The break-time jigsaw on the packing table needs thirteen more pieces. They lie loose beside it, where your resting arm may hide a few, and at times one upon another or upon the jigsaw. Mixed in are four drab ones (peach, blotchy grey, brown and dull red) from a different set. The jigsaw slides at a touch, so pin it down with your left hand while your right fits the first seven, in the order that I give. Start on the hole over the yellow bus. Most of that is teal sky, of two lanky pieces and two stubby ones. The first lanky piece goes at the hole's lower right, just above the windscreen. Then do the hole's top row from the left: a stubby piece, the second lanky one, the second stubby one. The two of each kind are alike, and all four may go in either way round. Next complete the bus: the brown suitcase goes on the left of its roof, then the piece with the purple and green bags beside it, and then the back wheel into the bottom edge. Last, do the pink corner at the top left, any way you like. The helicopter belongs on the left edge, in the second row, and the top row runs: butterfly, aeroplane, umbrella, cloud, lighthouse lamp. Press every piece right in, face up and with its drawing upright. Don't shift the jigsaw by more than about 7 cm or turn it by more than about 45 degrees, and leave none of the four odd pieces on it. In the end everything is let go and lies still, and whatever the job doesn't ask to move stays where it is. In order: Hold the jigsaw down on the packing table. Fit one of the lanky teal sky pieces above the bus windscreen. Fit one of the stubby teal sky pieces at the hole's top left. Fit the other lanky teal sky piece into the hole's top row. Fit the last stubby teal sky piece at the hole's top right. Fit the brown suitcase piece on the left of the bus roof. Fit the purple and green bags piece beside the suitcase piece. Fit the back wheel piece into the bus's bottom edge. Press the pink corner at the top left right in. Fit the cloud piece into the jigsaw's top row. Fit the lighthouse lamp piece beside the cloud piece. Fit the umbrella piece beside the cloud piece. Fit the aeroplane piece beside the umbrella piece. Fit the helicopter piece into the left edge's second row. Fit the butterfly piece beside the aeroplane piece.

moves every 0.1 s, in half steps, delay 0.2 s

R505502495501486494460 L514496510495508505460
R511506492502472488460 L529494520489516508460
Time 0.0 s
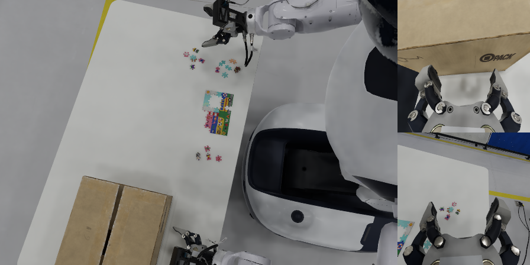C577 R499708385406533509505487599107e631653374 L475714218410539519526512596107e602656191

R525516492512442474460 L561494553476538516460
R534528486518416463460 L584488582465554524460
R536532496528410461460 L589498599463558524460
R528530496533408466468 L580500605466558526460
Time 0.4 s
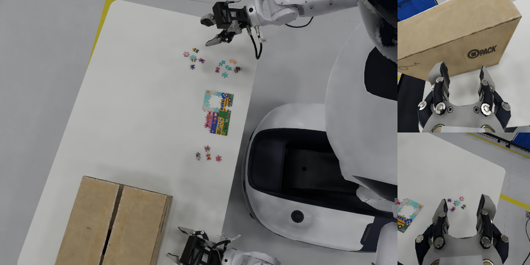C577 R505712379418550473461486591051e626646387 L485712228412532536546533583056e603652186

R525528492536408470484 L572502608466560526460
R519526495541410475494 L567506613464560526472
R515526492542412483500e391472540 L557508616464558528487
R512524486543414487500e388468532 L553510617464558528500
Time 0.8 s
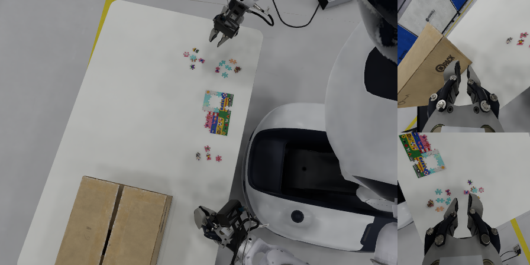C577 R514721376464577447409486540020e608636405 L501712250428530563565562544000e600648180

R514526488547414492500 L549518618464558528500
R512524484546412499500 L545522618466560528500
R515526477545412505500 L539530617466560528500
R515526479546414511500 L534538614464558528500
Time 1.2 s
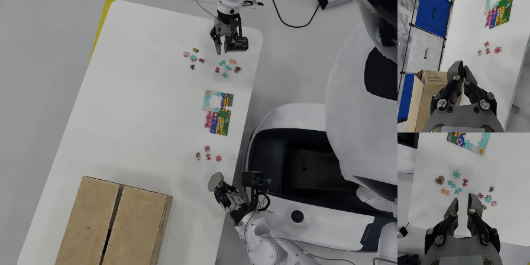C577 R520729372501594465404491473019e588631410 L512717275454537580558581496000e589652180

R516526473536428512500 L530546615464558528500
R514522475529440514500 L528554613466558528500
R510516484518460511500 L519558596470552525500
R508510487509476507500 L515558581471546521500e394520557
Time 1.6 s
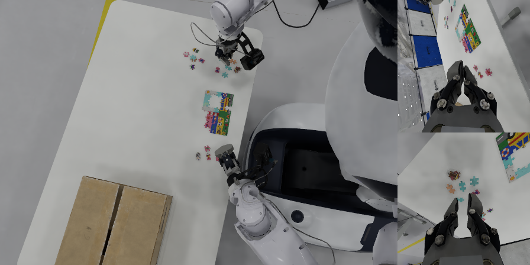C577 R524735370503600496432499426019e578628410 L519727297480554582529583453000e573659187

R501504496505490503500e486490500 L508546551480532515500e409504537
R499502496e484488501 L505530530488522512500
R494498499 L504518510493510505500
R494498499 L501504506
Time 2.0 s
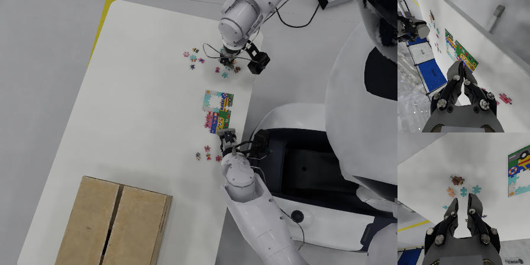C577 R525736368501600500440501420019e575628409 L521737309493564576505577436000e558663197

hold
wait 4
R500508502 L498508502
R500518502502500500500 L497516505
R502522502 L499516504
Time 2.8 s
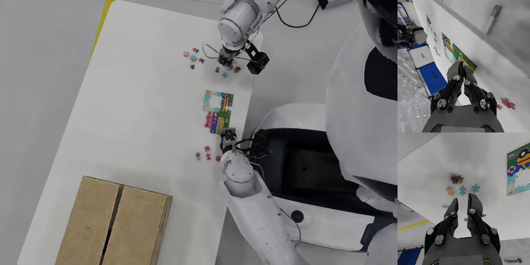C577 R524737368501600501440501420019e574628409 L521738310493565576504576435000e556663198

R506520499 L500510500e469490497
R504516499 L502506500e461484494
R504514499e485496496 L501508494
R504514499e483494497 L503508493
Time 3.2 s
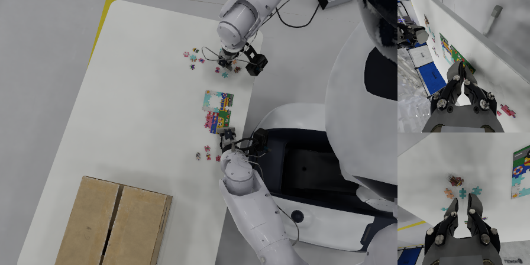C577 R524740369501600501440501420019e573629408 L521740311493564576505576436000e554663199

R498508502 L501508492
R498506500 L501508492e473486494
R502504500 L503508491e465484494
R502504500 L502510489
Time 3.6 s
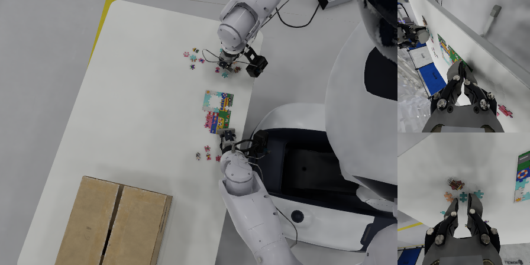C577 R525742368501600501440502420018e572628408 L522741310493564577505577436000e551662198

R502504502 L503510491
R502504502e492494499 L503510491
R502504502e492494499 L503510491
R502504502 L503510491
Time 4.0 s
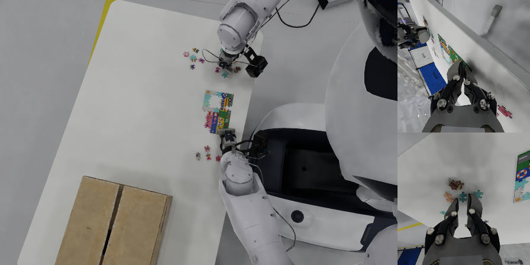C577 R525742368501600501440501420018e571628408 L522741310493564577504577436000e548660198

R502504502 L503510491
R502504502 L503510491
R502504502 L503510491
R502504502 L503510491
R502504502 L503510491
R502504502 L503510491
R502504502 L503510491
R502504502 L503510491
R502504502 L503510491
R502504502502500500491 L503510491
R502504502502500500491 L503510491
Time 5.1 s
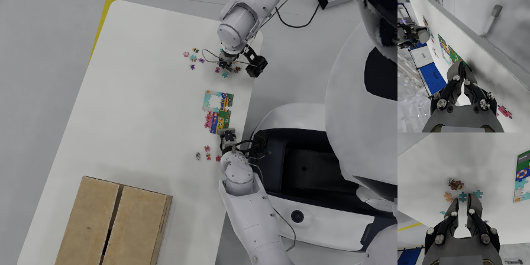C577 R525742368501600501440501420018e570628408 L522741310493564577504577436000e548660198

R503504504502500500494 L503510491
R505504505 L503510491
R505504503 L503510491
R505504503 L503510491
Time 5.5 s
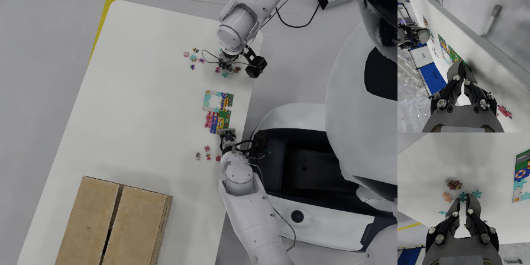C577 R524742368500600501440501420012e570627408 L522741310493564577504577436000e548660198

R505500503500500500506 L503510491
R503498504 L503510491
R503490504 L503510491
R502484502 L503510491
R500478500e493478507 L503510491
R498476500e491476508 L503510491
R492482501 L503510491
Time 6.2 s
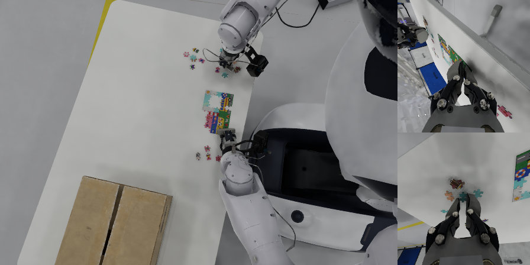C577 R526740368501600501440502420012e571626408 L522741310493564577504577436000e548660198

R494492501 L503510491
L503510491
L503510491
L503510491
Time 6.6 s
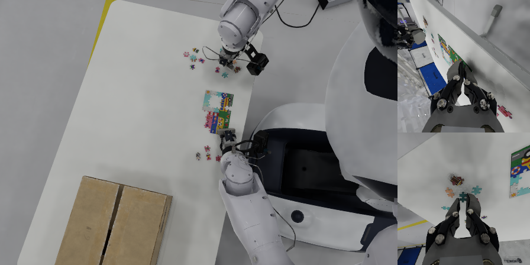C577 R525738368501600501440501420012e569624408 L522741310493564577504577436000e548660198

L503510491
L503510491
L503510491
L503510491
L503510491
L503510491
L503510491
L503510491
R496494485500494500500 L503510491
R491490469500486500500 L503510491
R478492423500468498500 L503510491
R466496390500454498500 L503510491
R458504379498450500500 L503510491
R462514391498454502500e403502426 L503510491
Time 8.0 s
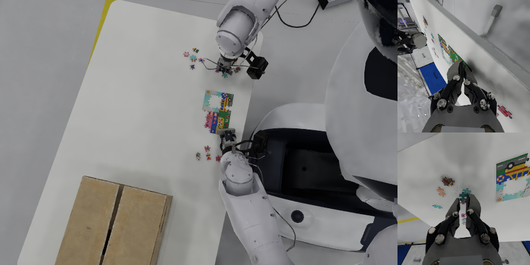C577 R521736356501600502458502409012e561625404 L522741310493564577504577436000e548660198

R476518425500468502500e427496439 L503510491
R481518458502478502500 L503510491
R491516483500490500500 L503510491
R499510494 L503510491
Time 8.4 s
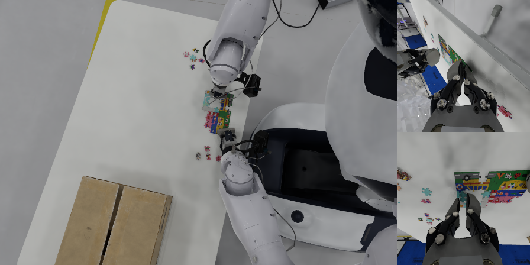C577 R515740339500600502481502402012e547626393 L522741310493564577504577436000e548660198

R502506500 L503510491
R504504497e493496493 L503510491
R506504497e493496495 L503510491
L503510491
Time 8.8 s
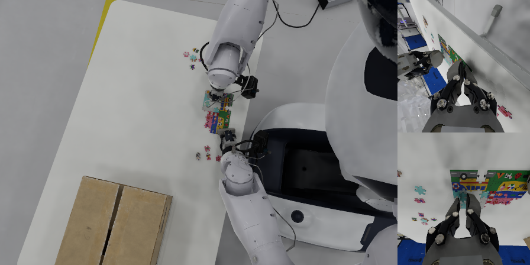C577 R515741339500600501482501402012e545626391 L522741310493564577504577436000e548660198

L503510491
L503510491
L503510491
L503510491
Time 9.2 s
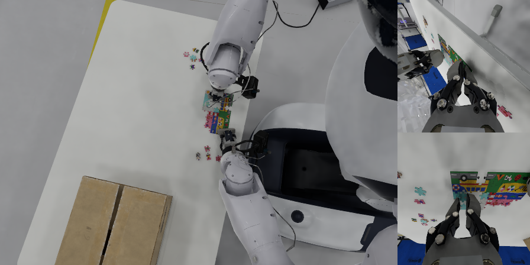C577 R515741339500600502482501402012e545626391 L522741310493564577504577436000e548660198

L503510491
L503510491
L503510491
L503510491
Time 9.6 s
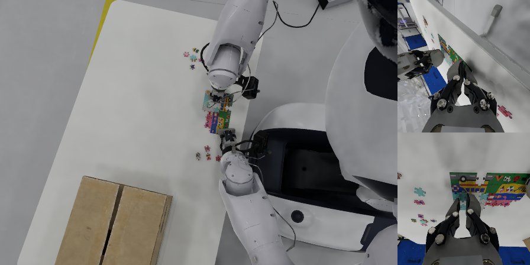C577 R515741339500600501482501402012e545626391 L522741310493564577504577436000e548660198

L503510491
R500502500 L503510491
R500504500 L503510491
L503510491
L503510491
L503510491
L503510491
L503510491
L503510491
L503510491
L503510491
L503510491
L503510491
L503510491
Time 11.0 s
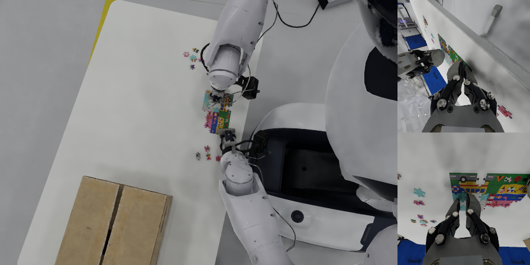C577 R515741339500600501482501402012e545626391 L522741310493564577504577436000e548660198

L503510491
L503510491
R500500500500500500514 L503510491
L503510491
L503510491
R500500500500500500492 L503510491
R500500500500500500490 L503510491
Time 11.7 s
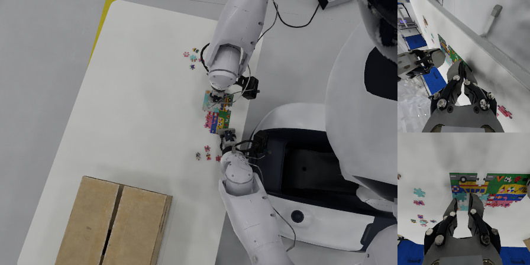C577 R515741339500600501482501402025e545626391 L522741310493564577504577436000e548660198

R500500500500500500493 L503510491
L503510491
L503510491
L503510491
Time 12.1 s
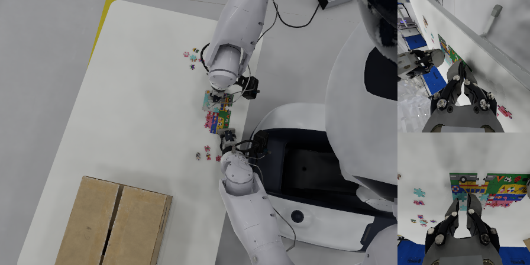C577 R515741339500600501482501402016e545626391 L522741310493564577504577436000e548660198

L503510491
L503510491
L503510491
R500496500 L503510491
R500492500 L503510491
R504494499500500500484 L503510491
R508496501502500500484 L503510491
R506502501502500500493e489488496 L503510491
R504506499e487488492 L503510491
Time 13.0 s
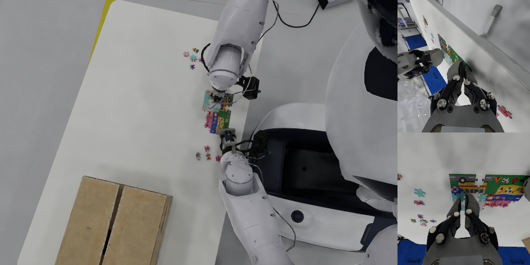C577 R517741338500600502482502402000e544625390 L522741310493564577504577436000e548660198

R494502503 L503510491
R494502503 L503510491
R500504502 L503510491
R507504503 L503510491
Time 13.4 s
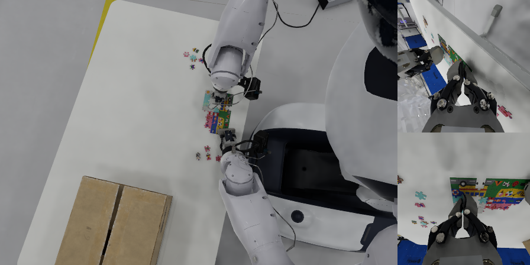C577 R517742339500600502483502402000e543624390 L522741310493564577504577436000e548660198

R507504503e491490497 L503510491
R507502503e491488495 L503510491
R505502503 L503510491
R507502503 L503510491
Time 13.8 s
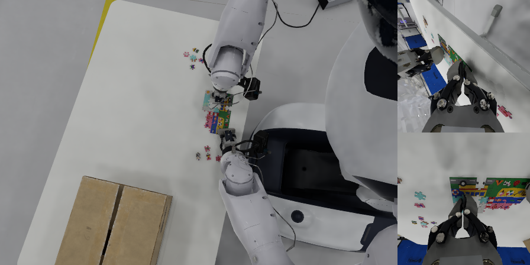C577 R517742339499600502482502402000e542624389 L522741310493564577504577436000e548660198

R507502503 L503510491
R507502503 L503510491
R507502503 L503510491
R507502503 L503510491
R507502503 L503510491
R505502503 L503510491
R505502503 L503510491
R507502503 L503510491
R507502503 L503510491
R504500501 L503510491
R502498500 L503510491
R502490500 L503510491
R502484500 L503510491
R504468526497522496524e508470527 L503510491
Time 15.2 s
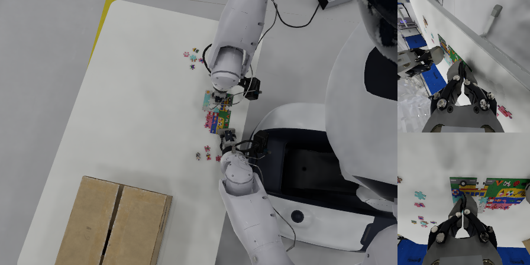C577 R517742338500600502483502402000e542622390 L522741310493564577504577436000e548660198

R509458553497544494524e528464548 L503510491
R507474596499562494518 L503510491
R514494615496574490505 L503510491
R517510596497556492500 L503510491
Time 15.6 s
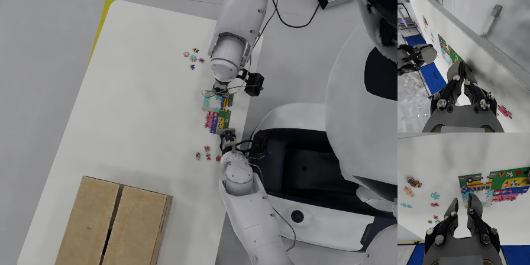C577 R520736351505600498450501413023e548619398 L522741310493564577504577436000e548660198

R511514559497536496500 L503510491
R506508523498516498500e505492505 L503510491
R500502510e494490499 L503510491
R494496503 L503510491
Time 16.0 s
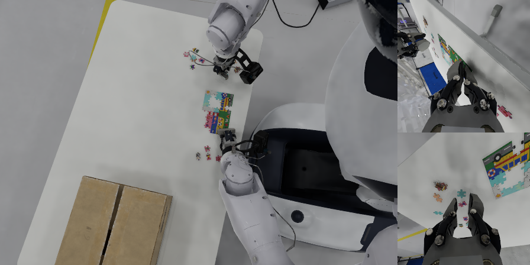C577 R523738361508600495432502427023e556618404 L522741310493564577504577436000e548660198

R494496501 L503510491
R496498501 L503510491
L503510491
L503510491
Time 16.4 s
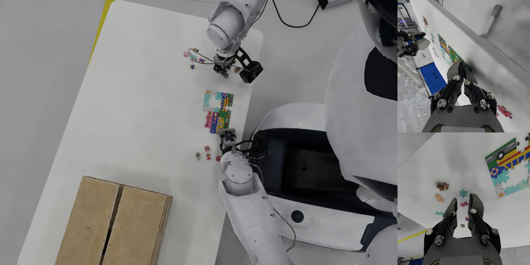C577 R522738361508600495432502426023e555618404 L522741310493564577504577436000e548660198

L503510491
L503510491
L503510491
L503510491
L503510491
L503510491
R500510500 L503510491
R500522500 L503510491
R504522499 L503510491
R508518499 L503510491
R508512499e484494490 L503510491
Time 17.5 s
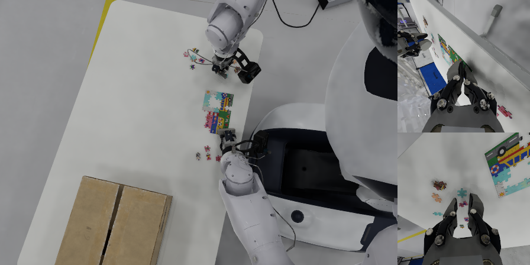C577 R521741361507600495432501426023e554618403 L522741310493564577504577436000e548660198

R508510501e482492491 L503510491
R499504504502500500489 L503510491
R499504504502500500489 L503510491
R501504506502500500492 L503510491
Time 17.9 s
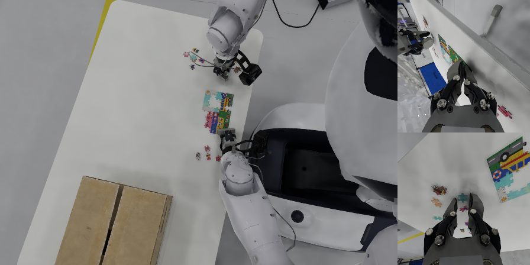C577 R522742361508600495432502427020e552618402 L522741310493564577504577436000e548660198

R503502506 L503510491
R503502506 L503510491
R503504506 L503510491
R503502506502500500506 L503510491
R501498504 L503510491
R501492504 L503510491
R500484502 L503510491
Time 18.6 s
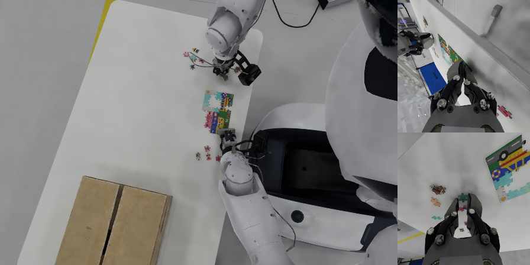C577 R522742361508600496432502426017e552617401 L522741310493564577504577436000e548660198

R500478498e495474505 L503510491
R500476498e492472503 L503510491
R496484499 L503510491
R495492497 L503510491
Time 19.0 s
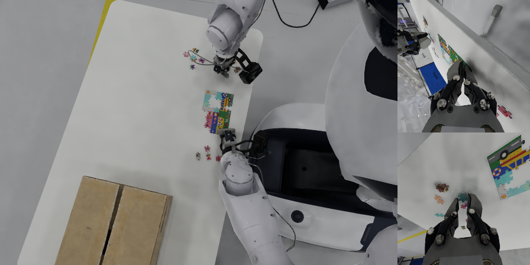C577 R522738362508600496432503427017e551615402 L522741310493564577504577436000e548660198

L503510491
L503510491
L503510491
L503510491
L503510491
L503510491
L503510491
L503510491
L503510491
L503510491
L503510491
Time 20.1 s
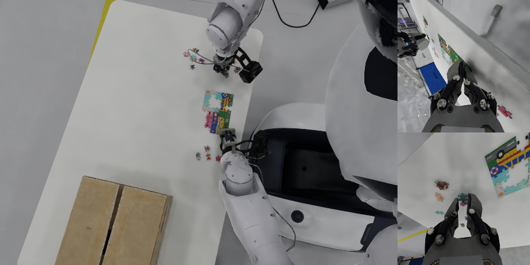C577 R522738361508600496432503426017e551614402 L522741310493564577504577436000e548660198

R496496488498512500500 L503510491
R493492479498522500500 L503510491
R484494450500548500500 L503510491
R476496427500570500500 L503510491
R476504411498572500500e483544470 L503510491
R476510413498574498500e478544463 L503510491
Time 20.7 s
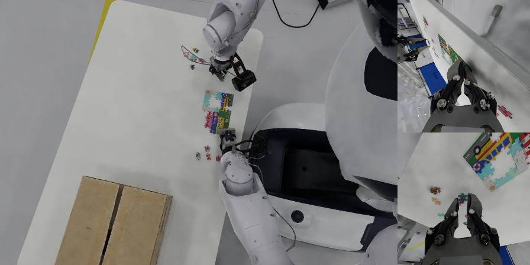C577 R517736353505600494411502455017e551618400 L522741310493564577504577436000e548660198

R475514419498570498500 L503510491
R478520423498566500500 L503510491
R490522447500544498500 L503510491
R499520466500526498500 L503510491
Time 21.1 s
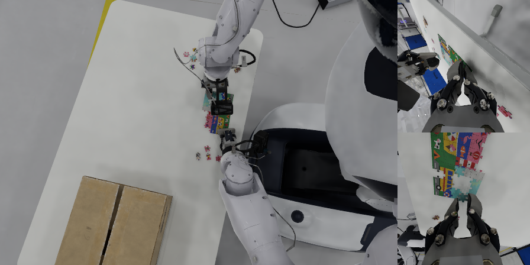C577 R511738336500600491401501511017e548627394 L522741310493564577504577436000e548660198

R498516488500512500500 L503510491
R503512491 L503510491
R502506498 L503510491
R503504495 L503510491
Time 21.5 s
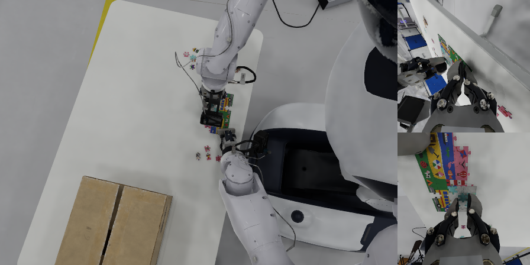C577 R511741333500600491402502519017e547631390 L522741310493564577504577436000e548660198

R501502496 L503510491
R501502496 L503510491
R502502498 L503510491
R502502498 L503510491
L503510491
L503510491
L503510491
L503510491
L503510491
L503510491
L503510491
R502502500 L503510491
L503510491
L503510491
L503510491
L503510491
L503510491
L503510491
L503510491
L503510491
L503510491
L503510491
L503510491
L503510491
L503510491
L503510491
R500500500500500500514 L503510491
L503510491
